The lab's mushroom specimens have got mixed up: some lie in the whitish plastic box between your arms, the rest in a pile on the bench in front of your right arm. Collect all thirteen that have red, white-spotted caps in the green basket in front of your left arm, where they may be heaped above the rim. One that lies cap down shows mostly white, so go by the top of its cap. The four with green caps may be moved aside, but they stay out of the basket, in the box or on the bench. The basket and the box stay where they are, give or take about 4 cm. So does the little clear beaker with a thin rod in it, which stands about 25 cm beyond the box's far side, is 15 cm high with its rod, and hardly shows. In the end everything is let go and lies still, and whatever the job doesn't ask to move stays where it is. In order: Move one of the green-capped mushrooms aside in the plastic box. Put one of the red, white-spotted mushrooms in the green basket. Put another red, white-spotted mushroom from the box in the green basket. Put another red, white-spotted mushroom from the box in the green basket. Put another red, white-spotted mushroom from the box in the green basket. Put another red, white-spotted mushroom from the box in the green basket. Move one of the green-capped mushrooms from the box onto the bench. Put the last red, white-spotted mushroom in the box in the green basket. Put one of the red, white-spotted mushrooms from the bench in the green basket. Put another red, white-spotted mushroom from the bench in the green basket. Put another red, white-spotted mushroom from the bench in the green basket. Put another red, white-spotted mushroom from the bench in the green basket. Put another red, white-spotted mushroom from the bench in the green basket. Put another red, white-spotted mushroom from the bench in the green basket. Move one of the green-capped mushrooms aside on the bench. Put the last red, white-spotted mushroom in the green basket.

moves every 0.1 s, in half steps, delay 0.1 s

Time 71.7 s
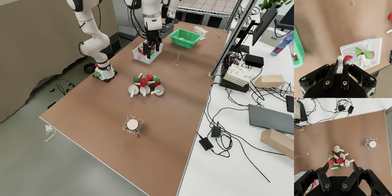C554 R506607411505600499439503421088e404549479 L549666608475597492432477431020e518550711

L573494552502502494490
L574496551500502493490
L573496552500502493490
L573498552499502494490
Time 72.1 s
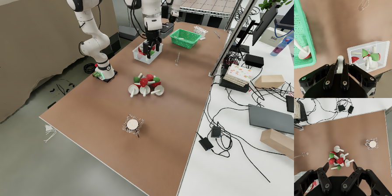C554 R506607411505600499439503421088e404549479 L561665616479598493433481428020e518550714

L573498552499502494490
L574498551502502494490
L574498551502502494490
L573498549502502494490
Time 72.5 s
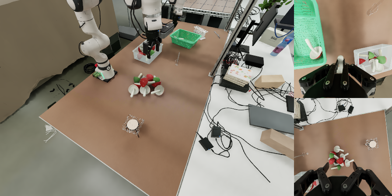C554 R506607411505600499439503421088e404549479 L573665624483598494435484426020e519549716

L574498548501502496490
L576498549501502496490
L576498549502502494490
L577498547502502494490
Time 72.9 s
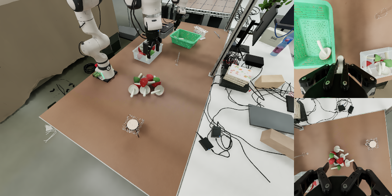C554 R506607411505600499439503421088e404549479 L584666632486599495437488424020e520549717

L579498544500504493490
L581500541500504493490
L585500538500502493490
L589502536500502493490
